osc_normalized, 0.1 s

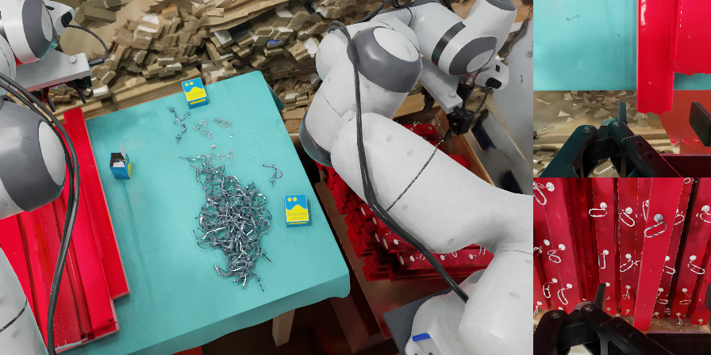R 449 -554 -93, -15 17 -97, 99 6 -14, 88. L 698 232 66, -9 0 -100, 2 100 0, 60. Camera -55 69 987, 43 -16 -89, -35 -94 0

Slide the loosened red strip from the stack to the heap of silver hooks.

[0.000, 0.000, 0.000, 0.000, 0.000, 0.000, -1.00, 0.002, 0.005, -0.056, -0.007, 0.000, 0.012, -0.38]
